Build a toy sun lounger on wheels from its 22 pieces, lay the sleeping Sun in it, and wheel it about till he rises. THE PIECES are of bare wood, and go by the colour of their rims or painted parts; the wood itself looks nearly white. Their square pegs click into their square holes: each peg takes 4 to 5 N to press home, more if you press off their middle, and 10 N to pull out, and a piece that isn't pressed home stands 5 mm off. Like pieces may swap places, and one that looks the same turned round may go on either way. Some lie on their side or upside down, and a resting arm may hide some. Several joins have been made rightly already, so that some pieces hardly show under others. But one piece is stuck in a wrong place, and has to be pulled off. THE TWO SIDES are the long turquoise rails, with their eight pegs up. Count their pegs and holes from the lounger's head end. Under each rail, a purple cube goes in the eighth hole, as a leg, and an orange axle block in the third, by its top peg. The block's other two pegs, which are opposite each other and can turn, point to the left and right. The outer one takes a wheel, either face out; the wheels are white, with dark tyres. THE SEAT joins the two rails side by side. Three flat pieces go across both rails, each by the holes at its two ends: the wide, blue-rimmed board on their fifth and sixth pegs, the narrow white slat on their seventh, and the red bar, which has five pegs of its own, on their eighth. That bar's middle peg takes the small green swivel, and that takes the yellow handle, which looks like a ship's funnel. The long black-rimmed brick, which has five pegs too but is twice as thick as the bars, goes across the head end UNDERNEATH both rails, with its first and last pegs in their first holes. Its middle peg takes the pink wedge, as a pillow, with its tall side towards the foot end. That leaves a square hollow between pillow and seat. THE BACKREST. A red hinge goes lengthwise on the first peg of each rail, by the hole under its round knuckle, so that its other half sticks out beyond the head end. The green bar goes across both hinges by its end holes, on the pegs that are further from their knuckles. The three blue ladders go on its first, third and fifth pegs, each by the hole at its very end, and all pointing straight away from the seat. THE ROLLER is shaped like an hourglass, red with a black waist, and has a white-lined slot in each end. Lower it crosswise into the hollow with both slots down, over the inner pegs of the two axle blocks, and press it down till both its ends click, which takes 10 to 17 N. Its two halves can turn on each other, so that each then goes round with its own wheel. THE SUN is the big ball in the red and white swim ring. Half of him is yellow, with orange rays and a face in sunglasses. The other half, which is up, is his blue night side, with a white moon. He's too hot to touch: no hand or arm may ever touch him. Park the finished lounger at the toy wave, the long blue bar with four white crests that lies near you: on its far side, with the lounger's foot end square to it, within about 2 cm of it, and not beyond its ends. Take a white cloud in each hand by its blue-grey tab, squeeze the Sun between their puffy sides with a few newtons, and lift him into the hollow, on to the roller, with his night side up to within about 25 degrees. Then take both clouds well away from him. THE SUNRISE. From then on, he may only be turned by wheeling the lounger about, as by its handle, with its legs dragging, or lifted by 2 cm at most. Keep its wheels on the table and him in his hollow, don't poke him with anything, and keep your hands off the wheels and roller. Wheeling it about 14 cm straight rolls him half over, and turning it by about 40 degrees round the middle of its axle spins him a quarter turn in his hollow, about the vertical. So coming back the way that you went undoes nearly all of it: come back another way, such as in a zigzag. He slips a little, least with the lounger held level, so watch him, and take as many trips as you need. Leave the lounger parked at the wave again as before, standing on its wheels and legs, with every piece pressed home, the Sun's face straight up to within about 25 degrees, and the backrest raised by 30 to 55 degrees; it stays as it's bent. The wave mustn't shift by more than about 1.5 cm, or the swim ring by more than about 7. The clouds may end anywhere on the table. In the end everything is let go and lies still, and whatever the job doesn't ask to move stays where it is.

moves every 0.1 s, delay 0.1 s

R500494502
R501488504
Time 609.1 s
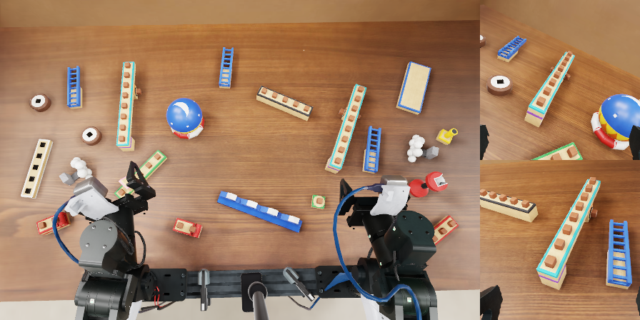C572 R567668296497545589600505501093 L433657299475523594590469532093

R501478507
R501465509
R501454512504499500500
R500453513504499499500
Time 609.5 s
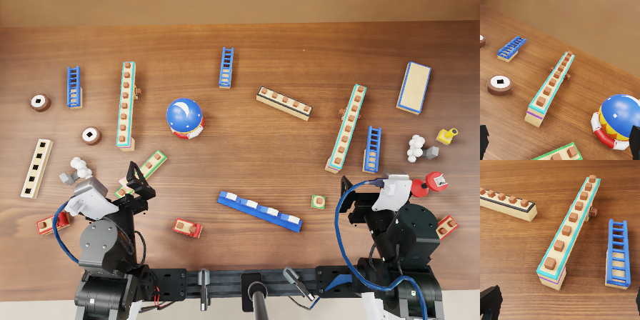C572 R568665298497548588600506500093 L433657299475523594590469532093

R496458514500495497500
R492461516497491494500
R489465519494488492500
R486469522492485490500
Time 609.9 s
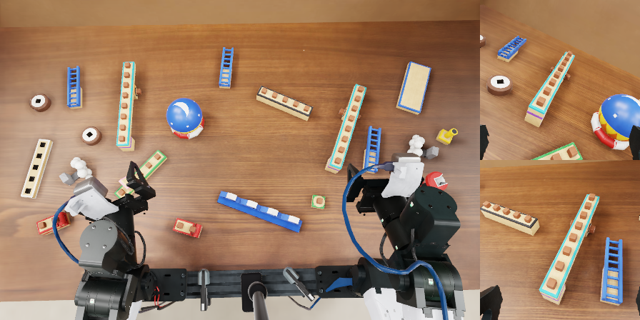C572 R568655302496552586600503503093 L433657299475523594590469532093

R483473527491482489500
R482475532491480488500
R480479536491479489500
R479482539491478489500
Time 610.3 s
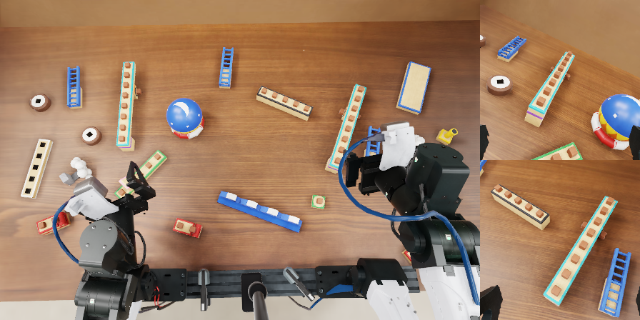C572 R564650310489565575598495519093 L433657299475523594590469532093

R478487541492478490500
R477490543494478491500
R482492532497483493500
R482494531498483494500
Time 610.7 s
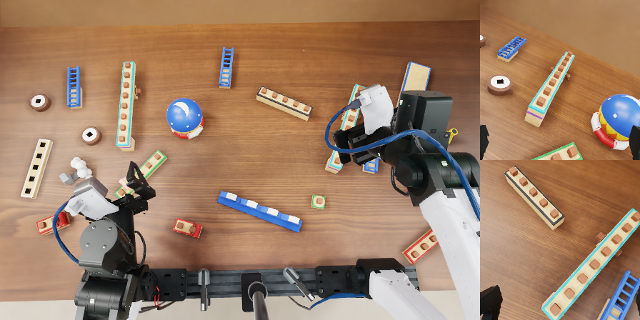C572 R558651322483577561592490539093 L433657299475523594590469532093

R480498533496482495500
R481500533496483496500
R480505532496483496463
R478507533496483496463
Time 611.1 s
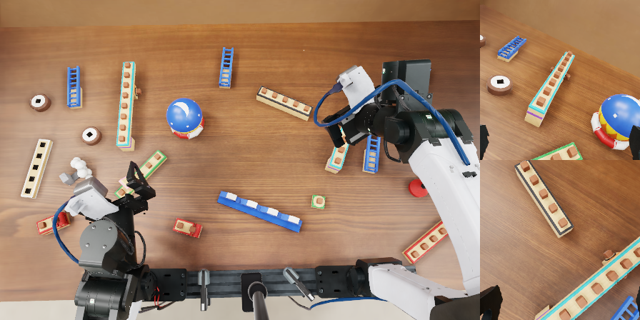C572 R554655331479584551584489553083 L433657299475523594590469532093

R477508534497483497483
R477514532496483497500
R478517531496483497500
R476519532496482498500
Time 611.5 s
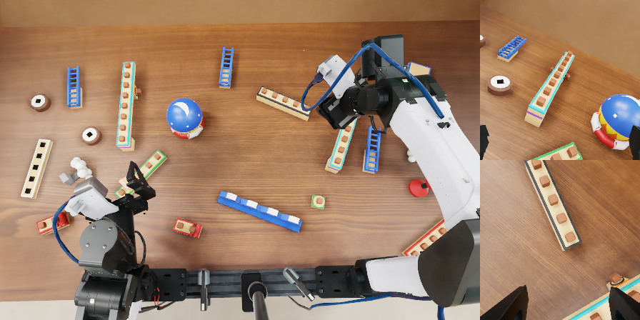C572 R549661341476588540575491566056 L433657299475523594590469532093

R476523530496482498500
R476526527496482499500
R476527526496483499500
R481517519498487500500
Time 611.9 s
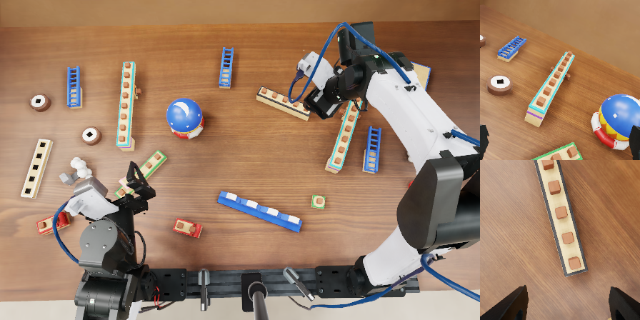C572 R544671349474592528563494577056 L433657299475523594590469532093

R482516517498488501500
R483514515498489501500
R482516516499489501500
R484517512498490501500
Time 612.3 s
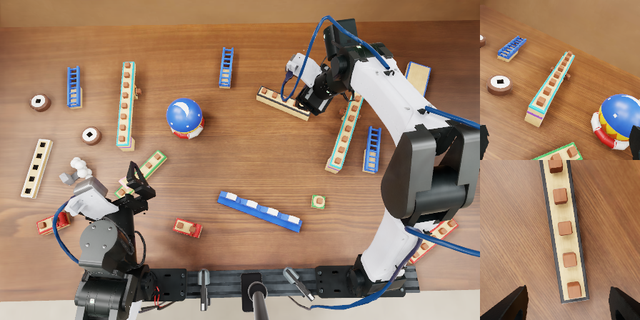C572 R540680353473594521554497584056 L433657299475523594590469532093

R486512510499492502500
R487508510500493502500
R488506509500494502500
R488506508500494502500
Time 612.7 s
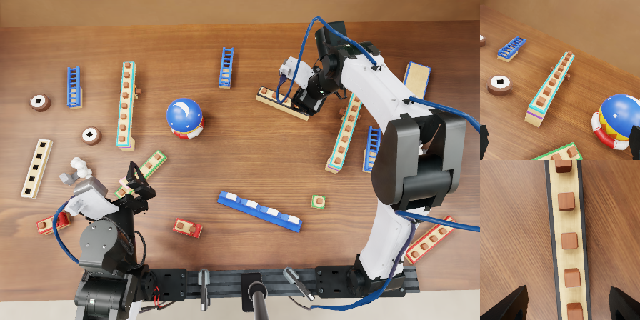C572 R538684354472595517549499587056 L433657299475523594590469532093

R488507507499495502500
R489507507499495502500
R489507507500495502500
R489505507500496502500
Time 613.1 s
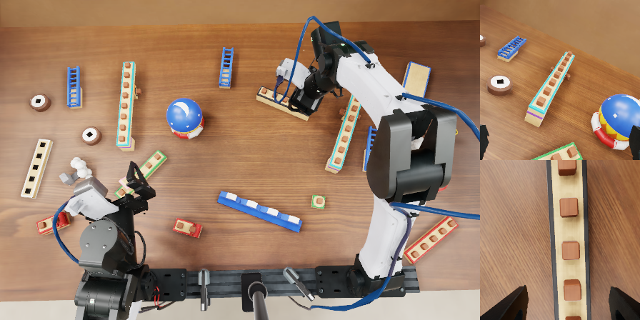C572 R537686355472595515547500588056 L433657299475523594590469532093

R490503506500496502500
R491501506501497503500
R492499505501498503500
R493500504500498503500
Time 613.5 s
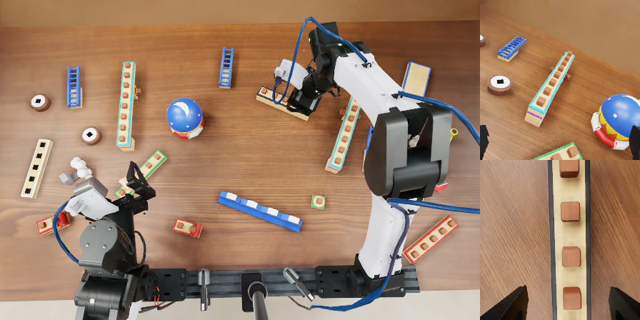C572 R536687356472595514545500589056 L433657299475523594590469532093

R493500504500498502500
R493500504500498502500
R494500504
R495500502
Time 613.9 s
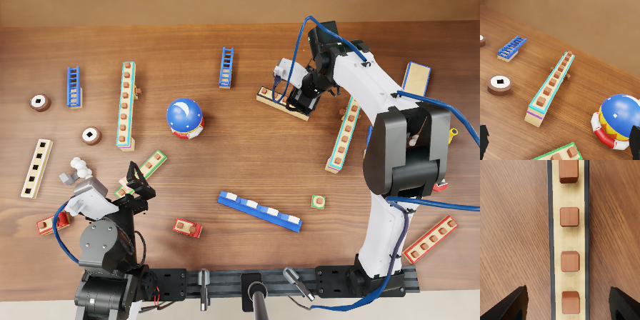C572 R535687357471595514544501590056 L433657299475523594590469532093

R497500501
hold
hold
hold
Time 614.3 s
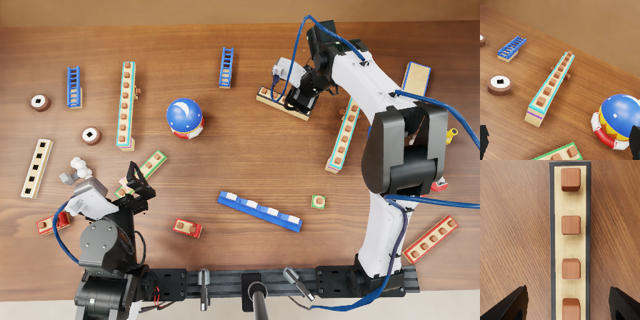C572 R534687357470594514544501590056 L433657299475523594590469532093

hold
R493506506501500500500
R486510510
R487511508
R493513504
R501513501
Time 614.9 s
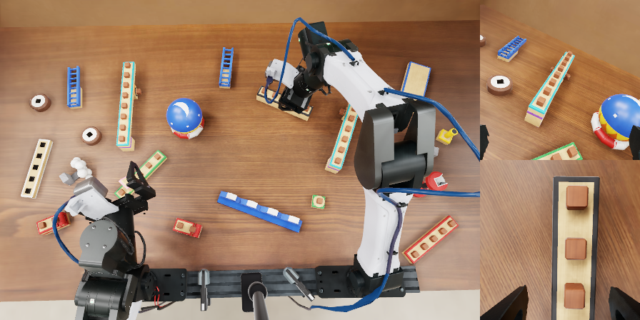C572 R530690358469594513541501591056 L433657299475523594590469532093

R505514499499503500500
R506517493496503499500
R506519492496503499500
R505519492496503499500
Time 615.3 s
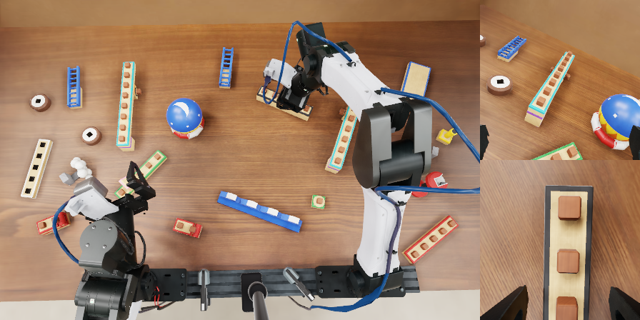C572 R530692360469594515541499591056 L433657299475523594590469532093

R504519492497503499500
R505517493497503499500
R505513494497503499500
R504508497499503499500
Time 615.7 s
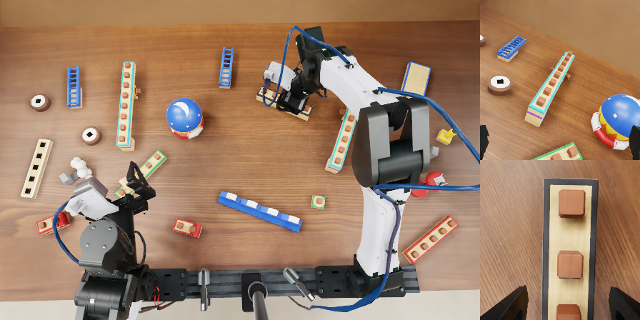C572 R530694360469594515541499591056 L433657299475523594590469532093

R504507497499503500500
R504507496498503499500
R505508494498503499500
R505507495498503499500
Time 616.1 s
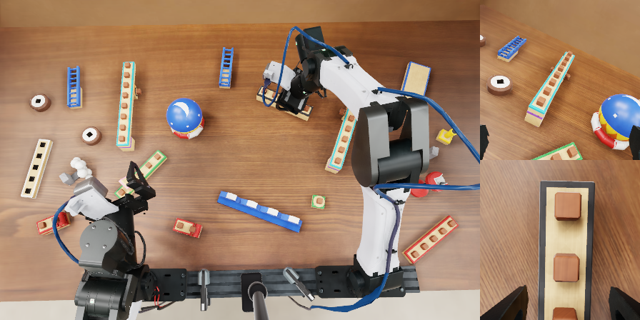C572 R530695361468594516541498591056 L433657299475523594590469532093

R505508494498503499500
R505508494497503499500
R504506495498503499500
R503502498
R503501499
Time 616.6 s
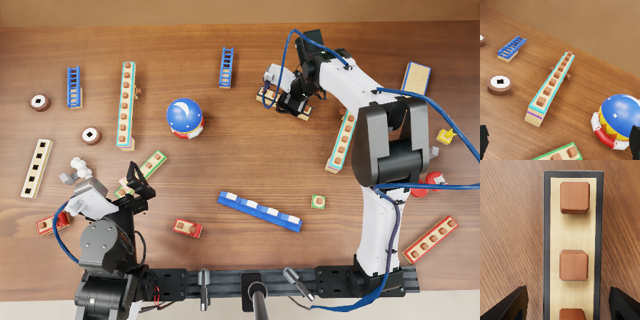C572 R530696359469594514542500591056 L433657299475523594590469532093

R502499501
R501498501
R500498501
R500498501
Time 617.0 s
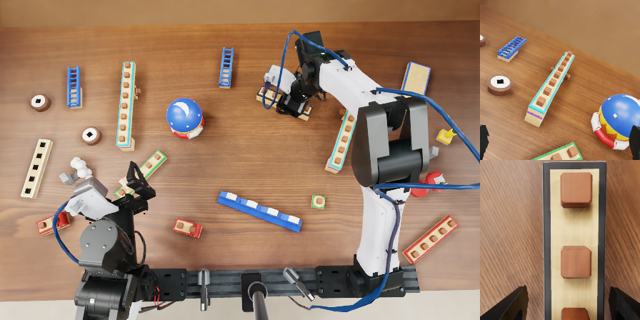C572 R530697359470594514543500590056 L433657299475523594590469532093

R500498501
R500498501
R500498501
R500498500
R500498500
R500498500
R500498500500499500460
R500498500500499500460
R500498501501499500466
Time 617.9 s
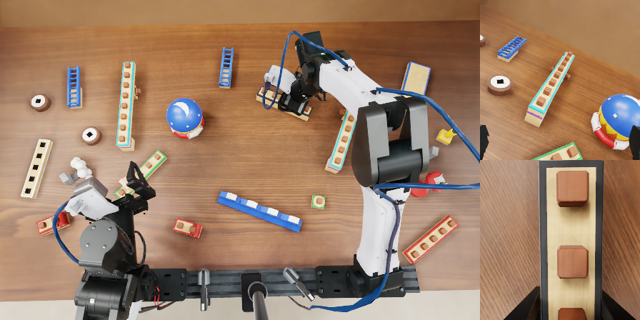C572 R531697359470594514543500590033 L433657299475523594590469532093

R499498500500499500470
R499498500500500500470
R499498501500500501470
R500493501
R500488501
R499480502
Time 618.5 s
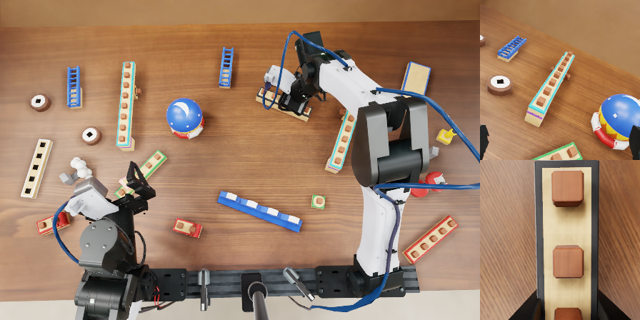C572 R531697359470594514543500590031 L433657299475523594590469532093

R499472503
R498466506504500501490
R497461510506500502490
R497465512507500502490
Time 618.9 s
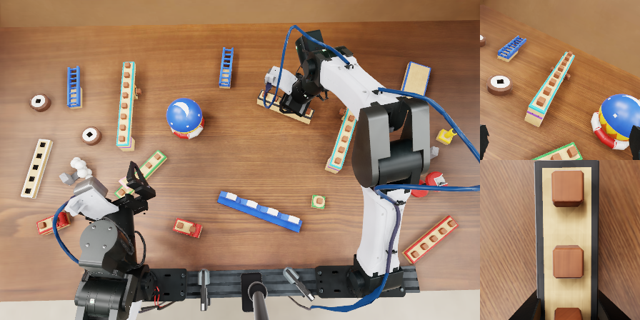C572 R531695356471595509543505590031 L433657299475523594590469532093

R497472512507500502490
R498480510505500501490
R498484508504500501490
R498484509505500501490
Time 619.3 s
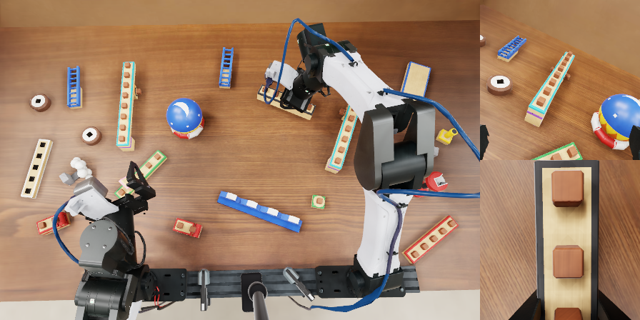C572 R531690357471595511543503590031 L433657299475523594590469532093

R498485509505500501490
R498486508504500501490
R498488507504500501490
R499493504
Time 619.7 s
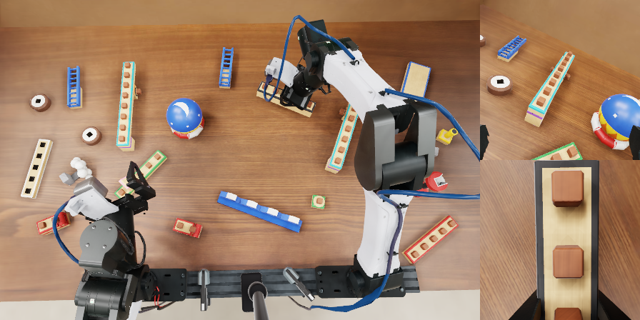C572 R531688358470594513543501590031 L433657299475523594590469532093

R500498501
hold
R500502500
R500502500
hold
R500502500
R500502499
R500502499
R500502499
R500502499
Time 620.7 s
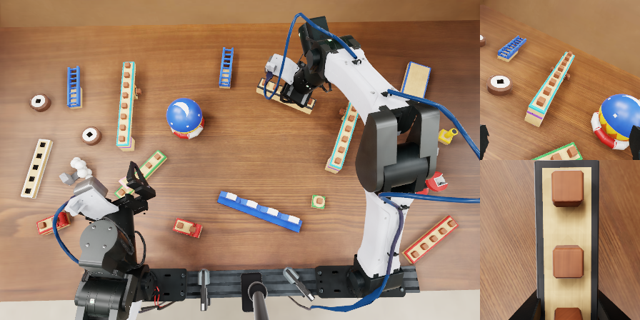C572 R530686359470594515543499590031 L433657299475523594590469532093

R506504491499498500490
R512506484498496499490
R517510474497494499490
R519511473497494499490
R516510476498494499490
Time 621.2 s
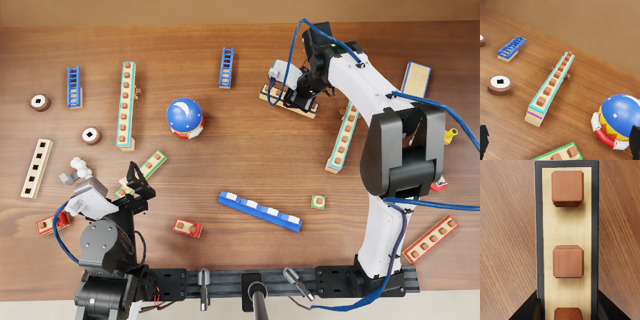C572 R533688355470595513541500591031 L433657299475523594590469532093

R510512482498495500490
R506514487498496501490
R504515490498497501490
R503515491498498501490
